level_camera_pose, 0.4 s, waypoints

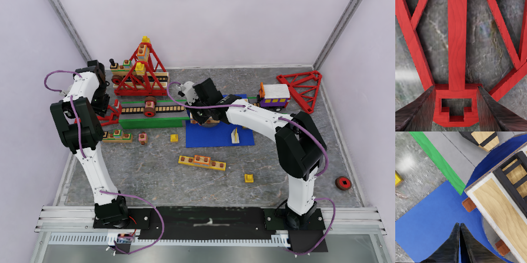R -39 742 484, -55 71 44, 63 0 78, 0. L -451 791 551, -50 87 1, 1 -1 100, 33. Camera 850, -3 87 49, 100 3 0
R490685371445571544563500578000 L387698388450587501501499600033

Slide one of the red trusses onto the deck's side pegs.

L386703388450587500501500600032
